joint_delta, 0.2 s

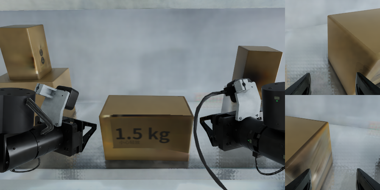R joints 42 41 18 8 21 7, 256 -156 124, 91 35 -24, 35 -94 -3, 55. L joints -39 40 16 8 -13 -5, 255 157 110, 88 -40 -27, -41 -91 2, 54. Camera -160 4 369, 92 2 -40, 1 -100 -1

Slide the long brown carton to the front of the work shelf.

R465407567276466490529 L515403585275488496529
